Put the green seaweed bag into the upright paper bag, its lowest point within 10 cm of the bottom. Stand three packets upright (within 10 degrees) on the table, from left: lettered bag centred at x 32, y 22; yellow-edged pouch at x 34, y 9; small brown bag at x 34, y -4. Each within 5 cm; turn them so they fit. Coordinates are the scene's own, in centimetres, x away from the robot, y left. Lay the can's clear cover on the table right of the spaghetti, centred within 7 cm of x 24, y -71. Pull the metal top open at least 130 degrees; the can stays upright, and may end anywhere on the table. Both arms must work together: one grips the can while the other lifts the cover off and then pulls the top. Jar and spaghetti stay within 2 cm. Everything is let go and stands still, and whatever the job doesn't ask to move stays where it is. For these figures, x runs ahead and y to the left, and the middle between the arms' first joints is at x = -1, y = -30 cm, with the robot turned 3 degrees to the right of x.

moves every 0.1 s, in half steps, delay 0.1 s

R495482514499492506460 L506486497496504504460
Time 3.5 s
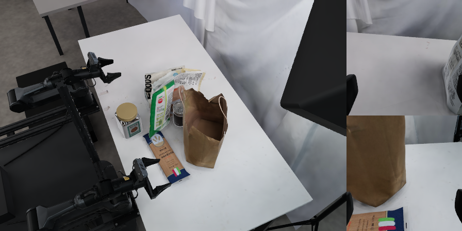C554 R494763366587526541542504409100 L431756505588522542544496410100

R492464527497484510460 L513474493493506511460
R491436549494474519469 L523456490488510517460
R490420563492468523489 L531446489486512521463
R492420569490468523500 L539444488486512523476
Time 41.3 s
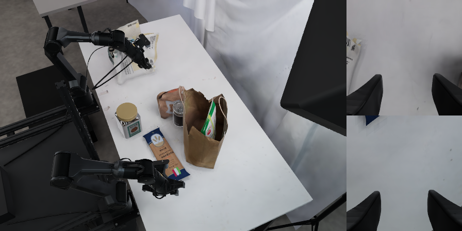C554 R500776345538592504592462494045 L469749502543587524549499413049

L552512435502506498500
L552512435502506498500
L552512435504506498500
L552514435504506498500
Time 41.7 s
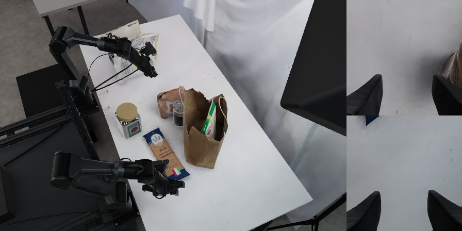C554 R500776345538592504592462494045 L476751491545586522546498411049

L536510458
L533508463
L531506465504502498500
L532508461504504498500
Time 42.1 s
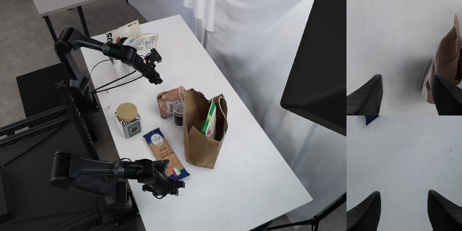C554 R500776345538592504592462494045 L482753484547586521544498410049

L522508474
L520506478
L518504480
L518504480504502500500
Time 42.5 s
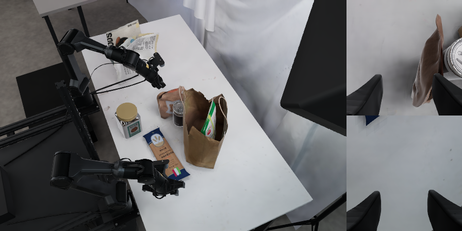C554 R500776345538592504592462494045 L486754478548585520542497409049

L515506485
L513506487
L515506487
L515504487504502502500
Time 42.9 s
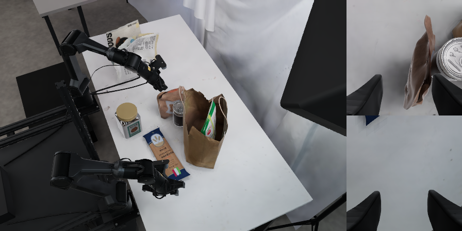C554 R500776345538592504592462494045 L488754475549585519541497409049

L511504489
L507504493
L504504498
L500504500
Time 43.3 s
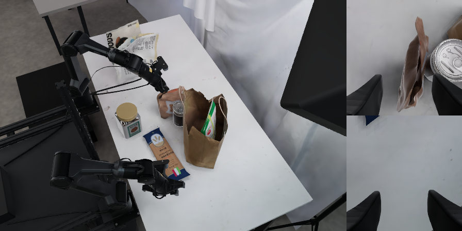C554 R500776345538592504592462494045 L490754473550585519540496409049

L500504502
L500504502
L500504502
L500504502
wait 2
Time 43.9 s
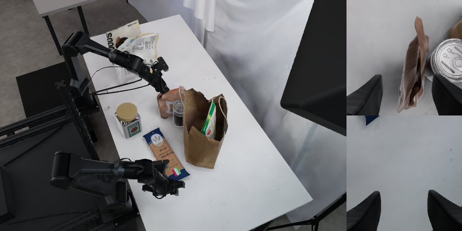C554 R500776345538592504592462494045 L490755473549585520540498409049

hold
hold
hold
L504508500494504505500
L510516501489508509500
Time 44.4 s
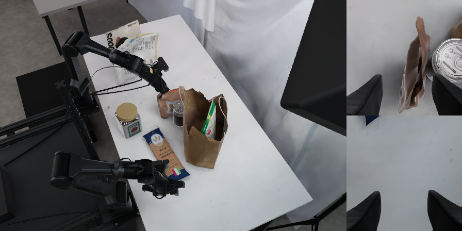C554 R500776345538592504592462494045 L490755473549585520541499409049

L518530500482516518500
L526538502476520522500
L530544499472522525500
L530544499470524525500
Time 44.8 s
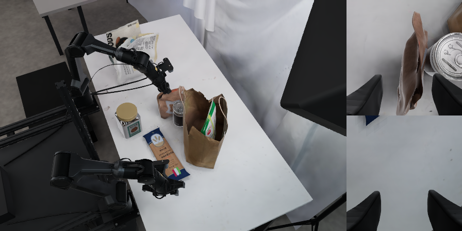C554 R500776345538592504592462494045 L493760473541591509534494406049

L526546498476520522500
L520544496480516518500
L516538495485510511500
L512530497491506507500
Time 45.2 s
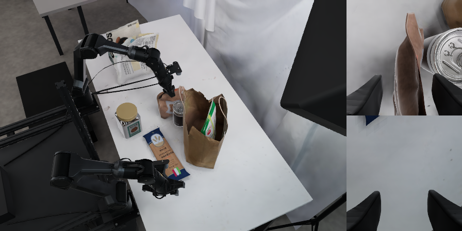C554 R500776345538592504592462494045 L498768474530595495526487404049

L510524497494502503500
L510518499
L510516499
L512514499
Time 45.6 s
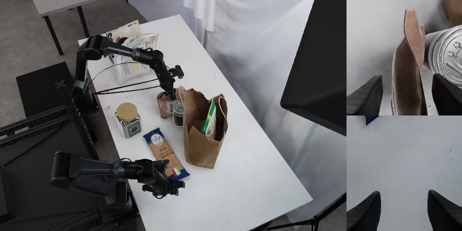C554 R500776345538592504592462494045 L498772473526596493525486404049

L512514499
L512516497
L508514497
L506510497
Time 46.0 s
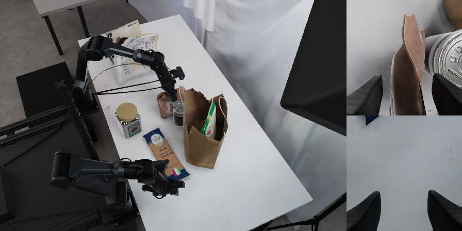C554 R500776345538592504592462494045 L500774473527596493525486404049

L504506498
L502504498
hold
hold
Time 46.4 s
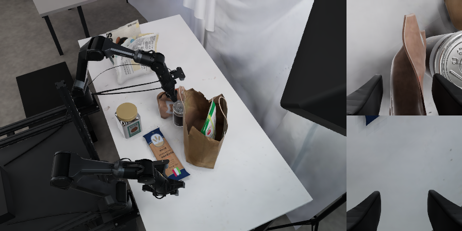C554 R500776345538592504592462494045 L500775473527596493525486404049

hold
hold
hold
hold
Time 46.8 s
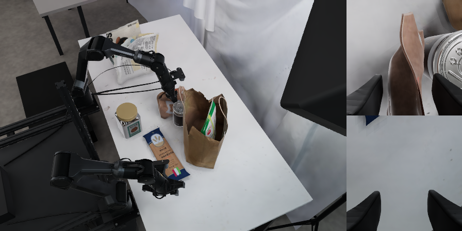C554 R500776345538592504592462494045 L500776473527596491525484404049

hold
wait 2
L500498502500500500460
L500498500500500500460
L500498500500500500464
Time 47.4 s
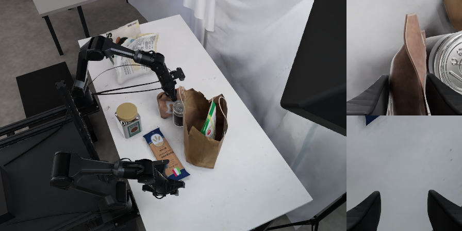C554 R500776345538592504592462494045 L500776473527596491525484404036

L500498498500502500476
L500498498500502500477
L500498498500500500477
L498482518
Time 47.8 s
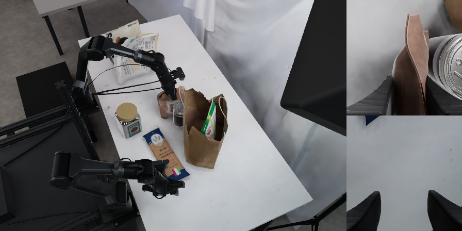C554 R500776345538592504592462494045 L500776473527596491525484404023

L496464539
L490458561
L485458578
L475468581
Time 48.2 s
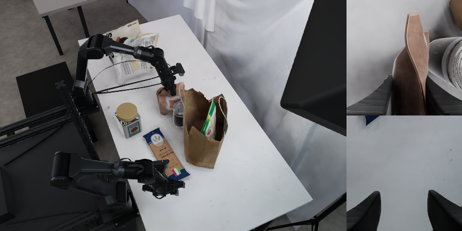C554 R500776345538592504592462494045 L499772479527596491525484405023

L465476580
L451488573500504502490
L440496568
L436500564
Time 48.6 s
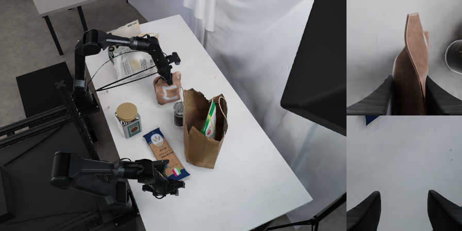C554 R500776345538592504592462494045 L494769492528596491525484405023

L434498562502504502490
L436498562
L438496564502504500490
L442498564
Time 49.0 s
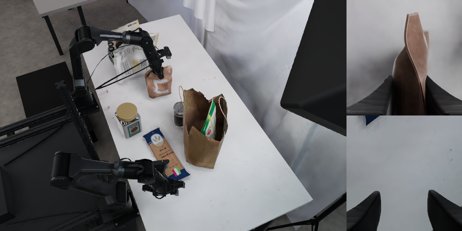C554 R500776345538592504592462494045 L484769502526596491524484404023

L444498562502504500490
L460498542
L465504535
L467508531
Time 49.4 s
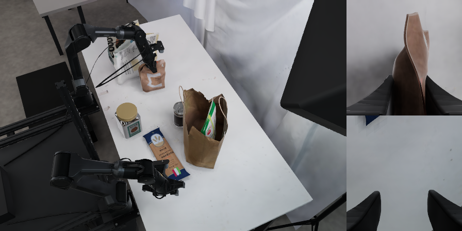C554 R500776345538592504592462494045 L475769512526596491523485404023

L466510527
L474508525
L485512515
L495516509
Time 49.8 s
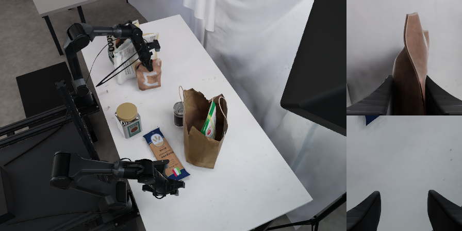C554 R500776345538592504592462494045 L470770516525596490522485404023

L499516506502500500490
L498518504
L498518504
L498522504
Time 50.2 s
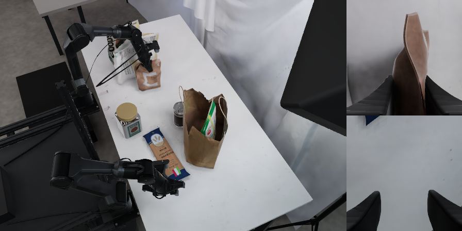C554 R500776345538592504592462494045 L470772517526596491522485404023

L499522506
L498518504
L498512504
L498508502
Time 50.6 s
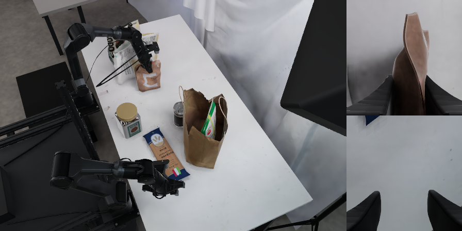C554 R500776345538592504592462494045 L470774517526596492521486403023

L500508502
L500508502
L500508502
L498506502
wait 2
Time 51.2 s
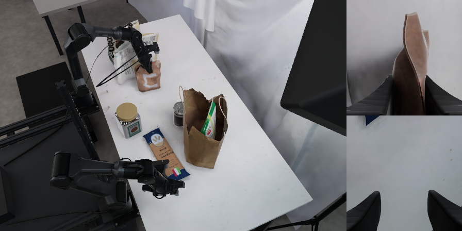C554 R500776345538592504592462494045 L469775518525596491522486403022

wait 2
L500498500500502500540
L500498500500502500540
L500496500500500500540
L500494500500500500540
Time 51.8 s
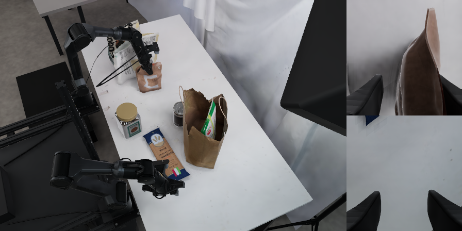C554 R500776345538592504592462494045 L469775518525596491521486403056

L492472501500500500536
L484448501500500500522
L472408501502500498507
L464378501503500494500
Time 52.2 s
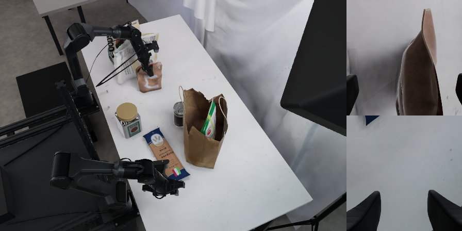C554 R500776345538592504592462494045 L469773518526596491521486403098

L475396492510498481500
L490426483515494470500
L506458475519492464500
L517474472520492458500
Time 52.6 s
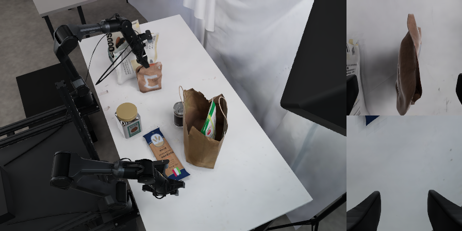C554 R500776345538592504592462494045 L465756517536593497521488403098

L523476470522492456500
L525476471522492454500
L527474471522492452500
L526474473522494452500
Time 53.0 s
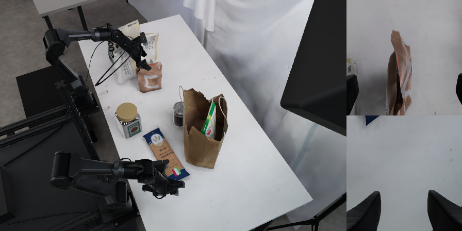C554 R500776345538592504592462494045 L469754512557582508523494403098

L529474469522498452500
L531476463520502452500
L536480454515510450500
L539482446513516451500
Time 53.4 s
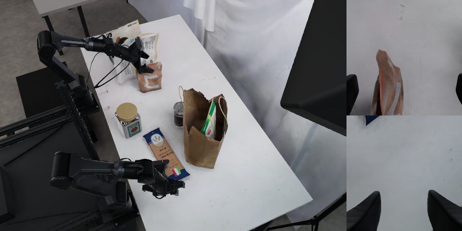C554 R500776345538592504592462494045 L472753508572567516524498403098

L541482442511520451500
L542484438509522451500
L546496429508526459500
L547504423507528469500
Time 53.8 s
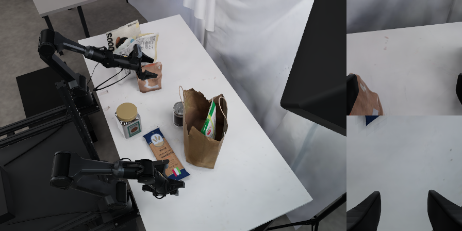C554 R500776345538592504592462494045 L480752499589543513514499401099

L547510421504528480500
L547516421503528488500
L547522419502530496500
L547522419502530498500
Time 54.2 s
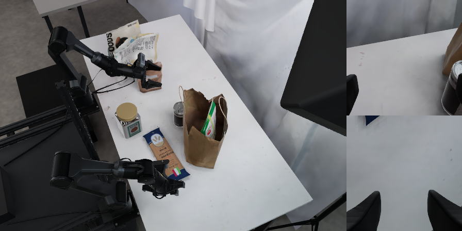C554 R500776345538592504592462494045 L487755489594534503503500400099

L548520417500530498500
L546520417500530498500
L533510441500520496500
L529506445500520496500
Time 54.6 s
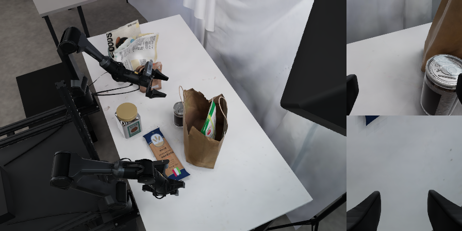C554 R500776345538592504592462494045 L495761476593536488486501401099

L529506449500518496500
L529506447498520498500
L520502458500516498500
L517500462500514498500
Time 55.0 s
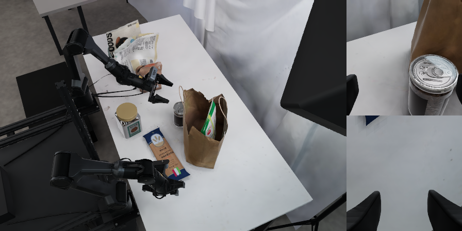C554 R500776345538592504592462494045 L499764470591536480479501402099

L517500464500512496500
L517500466498512496500
L515498468498510496500
L513498471498510498500
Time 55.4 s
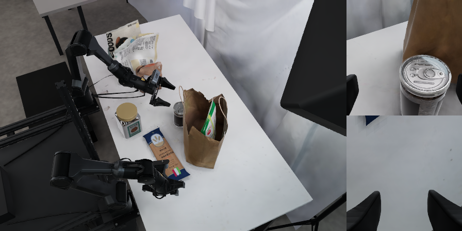C554 R500776345538592504592462494045 L501766466590536476474501403099

L511498471500510498500
L511498471500510498500
L509498471500510498500
L508496477500508498500
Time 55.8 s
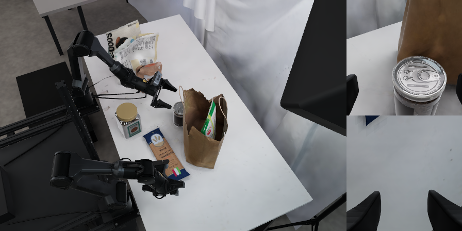C554 R500776345538592504592462494045 L503767464589536474472501404099

L504494482498506498500
L503492486498506498500
L503494486
L503492488
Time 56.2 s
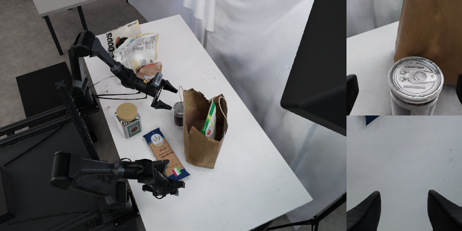C554 R500776345538592504592462494045 L503767463589536472470500405099

L503492490
L503494492
L501496494
L500498496
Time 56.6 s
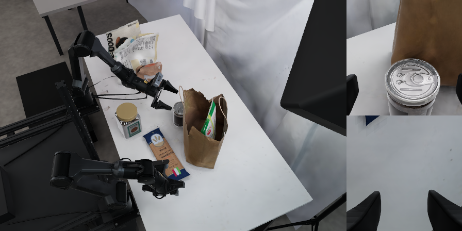C554 R500776345538592504592462494045 L504766462589536471469500405099

hold
hold
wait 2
L509520493502504502500
L521540488502510502500
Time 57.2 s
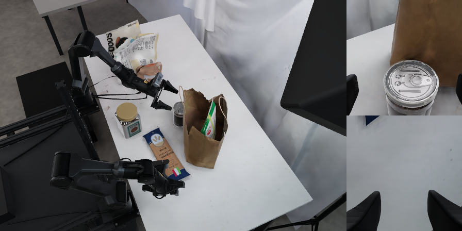C554 R500776345538592504592462494045 L504766461589535470468500405099

L529558485502514504500
L531564485502516504500
L527568491502512504500
L526570496502508504500
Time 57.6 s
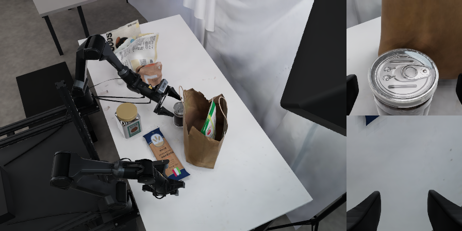C554 R500776345538592504592462494045 L508775458585538464461500408099

L516546500
L513542505
L513538505
L513540505502498500500
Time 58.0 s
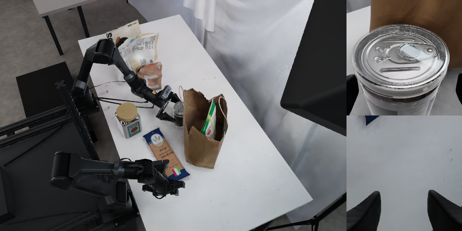C554 R500776345538592504592462494045 L511786456583540460457499410099

L509528509
L509522509
L509518509
L509520507
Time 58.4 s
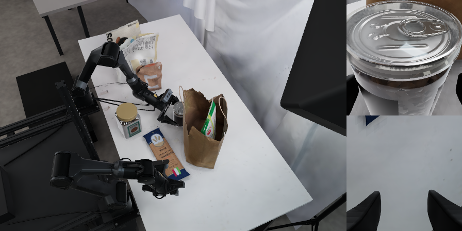C554 R500776345538592504592462494045 L511791455582541460457499410099

L509518507502496500500
L509516507
L509514505
L507516505
